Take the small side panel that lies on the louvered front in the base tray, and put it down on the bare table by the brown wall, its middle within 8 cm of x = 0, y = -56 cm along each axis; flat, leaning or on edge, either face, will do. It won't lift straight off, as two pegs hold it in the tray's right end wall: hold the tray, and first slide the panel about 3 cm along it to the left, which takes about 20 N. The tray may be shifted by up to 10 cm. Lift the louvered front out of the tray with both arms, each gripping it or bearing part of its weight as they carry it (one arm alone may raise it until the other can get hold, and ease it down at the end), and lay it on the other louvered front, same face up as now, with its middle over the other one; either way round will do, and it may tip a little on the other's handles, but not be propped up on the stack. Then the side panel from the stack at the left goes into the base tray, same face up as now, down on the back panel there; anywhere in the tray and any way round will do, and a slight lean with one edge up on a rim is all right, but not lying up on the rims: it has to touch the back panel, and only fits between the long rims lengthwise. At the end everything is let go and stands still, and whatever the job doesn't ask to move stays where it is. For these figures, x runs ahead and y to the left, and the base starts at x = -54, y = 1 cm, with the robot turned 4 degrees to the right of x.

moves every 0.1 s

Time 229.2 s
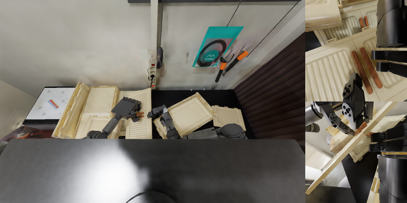C561 R496680317408535481464407500047e581606274 L468686323520595478472527592030e384620245 E500561

R519492500 Le496498508
R524489501 Le495497509
R532485501500505501500 L499502500500501501500
R537481501500509502500 L497506500500500503500
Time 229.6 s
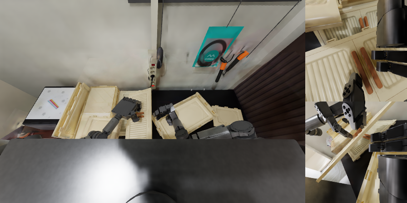C561 R507673318407534486465406501046e593607277 L467687323519596478472526592030e384620247 E500561

R541478501500510503500 L494513499500500506500
R543476501500511503500 L493518498500500508500
R544477500500512502500e532509487 L492520498500500509500
R544477500500512503500e530509484 L492521499500500509500
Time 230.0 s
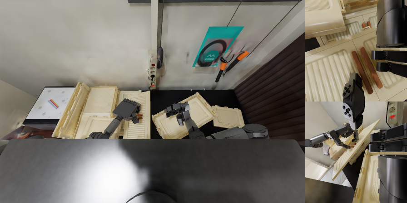C561 R523664320405531500469405505046e605610275 L464693323508597478469523592030e386620247 E500561

R542478499500512503500 L493521499500500510500
R540479500500511502500 L495521498500500510500
R528485500500507502500 L497520498500499509500
R518491500500505501500 L497520499500499509500
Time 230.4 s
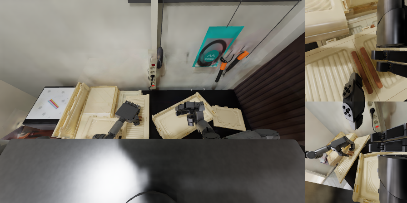C561 R540654320405527516474404509046e615611271 L461704322492597479465517592030e394621248 E500561

R508497500 L497520499500500509500
L497521498500500509500
L498517499500500506500
L499512500500500505500
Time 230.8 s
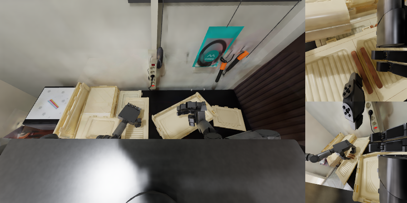C561 R542654320405527518474404509046e616611270 L460712321480596479464513592030e402620250 E500561

L499509500500500504500
L500507499
L499505500
L499503501
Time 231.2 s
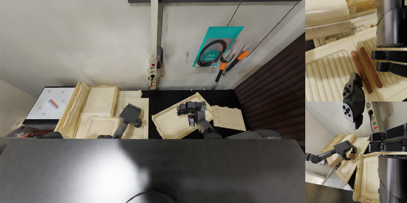C561 R542654320405527518474404509046e616611270 L460714321478595479463512592030e405620253 E500561

hold
hold
hold
hold
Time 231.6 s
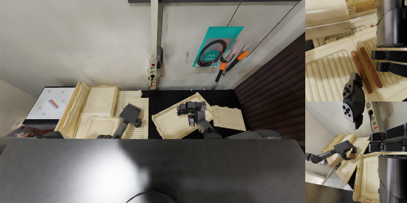C561 R542654320405527518474404509046e616611270 L460714322478595479463512592030e405619253 E500561

L500501500500500501527
L500501500500500501526
L501500500500500500509
L500500500500500500500 B500500500
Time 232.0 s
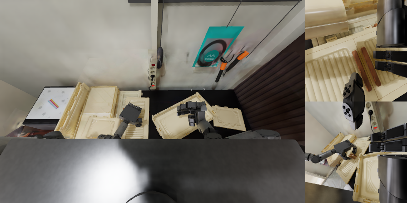C561 R542654320405527518474404509046e616611270 L461713323479596480463511592054e405619253 E500561

L500500500
L499503499
L499500500
L500499499
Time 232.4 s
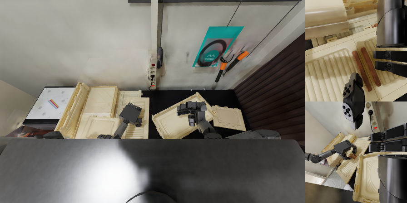C561 R542654320405527518474404509046e616611270 L461713323479596480463511592055e405619253 E500561

L500500499
hold
hold
L499497500
L500494500
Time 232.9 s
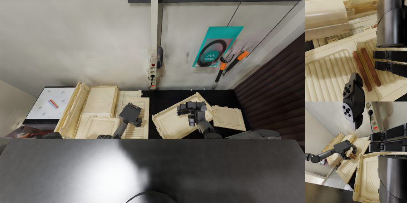C561 R542654320405527518474404509046e616611270 L460712322479596480463511592055e404620251 E500561

L500488499
L500482499
L500475498499501501500
L500469497
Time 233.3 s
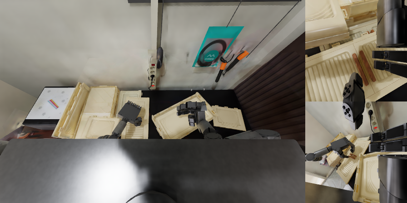C561 R542654320405527518474404509046e616611270 L460703322476595480464511593055e399621243 E500561

L501476482497512504500
L501486466493523508500
L497491457492528511500
L496495452492530512500
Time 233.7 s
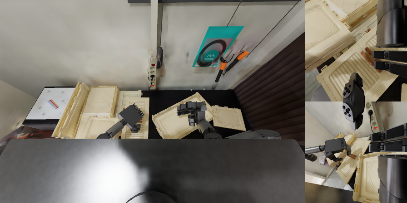C561 R542654320405527518474404509046e616611270 L460697307455588484499517599055e396622230 E500561

L490498449492531513500
L487498448491530513500
L480500450492530515500
L475500453494531516500
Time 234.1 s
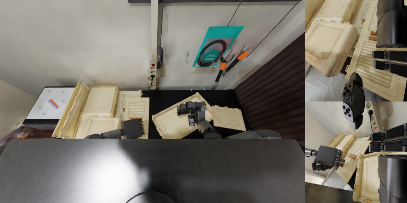C561 R542654320405527518474404509046e616611270 L453697284433574501538534586055e399620219 E500561

L472501453494532516500e485500497
L469502453494532516500e488499497
L466501456493531516500
L462502456492531517500
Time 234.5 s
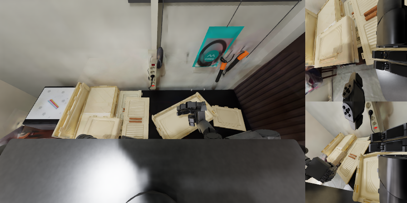C561 R542654320405527518474404509046e616611270 L439697263424558529563555555055e392620219 E500561

L458502461493531517500
L457502464492530518500
L455501468491529519500
L454499470490529519500
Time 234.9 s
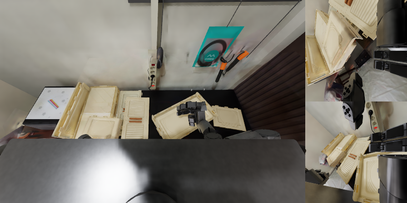C561 R542654320405527518474404509046e616611270 L419698247430542558561578516055e388620221 E500561

L454498476489528520500
L455497480487526521500
L459496484486523521500e512502505
L464495489486521521500e517503506
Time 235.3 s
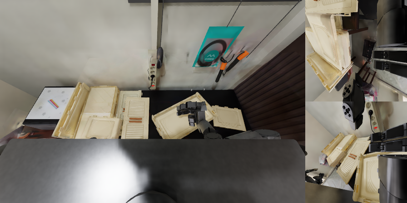C561 R542654320405527518474404509046e616611270 L399696239444536575531593479055e389620224 E500561

L477495492490514515500
L487497496494508509500
L494499499497504505500
hold
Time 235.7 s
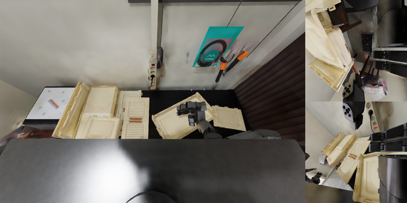C561 R542654320405527518474404509046e616611270 L394695237448535578516594469055e393621226 E500561

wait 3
B501495495
B501490490
B501486486
B502482485
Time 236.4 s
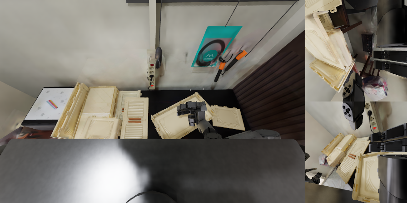C561 R542654320405527518474404509046e616611270 L394695237448535578516594469055e393621226 E500561

B502481482
B503481481
B503481481
B503481481
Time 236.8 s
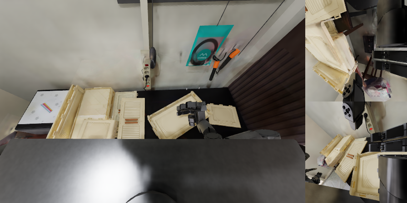C561 R542654320405527518474404509046e616611270 L394695237448535578516594469055e393621226 E500561

B503481481
B503481480
B503481480
B503481480
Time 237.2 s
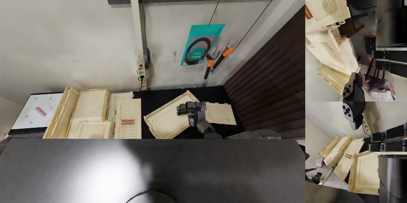C561 R542654320405527518474404509046e616611270 L394695237448535578516594469055e393621226 E500561

B503481480
B503481481
B503481481
B502481481
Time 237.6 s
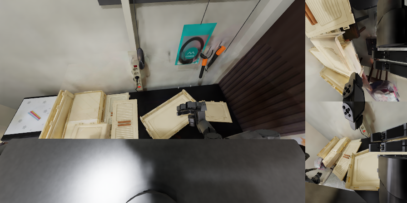C561 R542654320405527518474404509046e616611270 L394695237448535578516594469055e393621226 E500561

B502481481
B502481480
B502481480
B502481480
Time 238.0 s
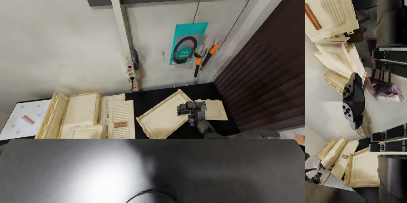C561 R542654320405527518474404509046e616611270 L394695237448535578516594469055e393621226 E500561

B502481480
B502481481
B502481481
B501481481
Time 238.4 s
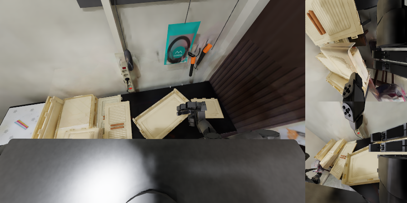C561 R542654320405527518474404509046e616611270 L394695237448535578516594469055e393621226 E500561

B501485486
B500490491
B500495495
hold
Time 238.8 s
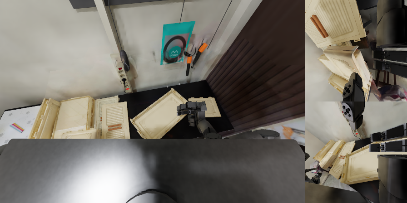C561 R542654320405527518474404509046e616611270 L394695237448535578516594469055e393621226 E500561

hold
hold
hold
L501503503
L501506506
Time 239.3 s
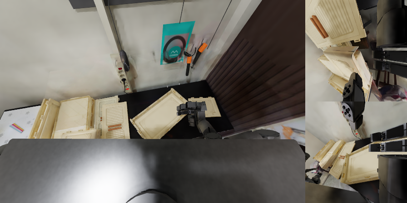C561 R542654320405527518474404509046e616611270 L394696238448535578516594469055e394621227 E500561

L501510512500500499500
L502514516
L500511517
L497506517500499499500
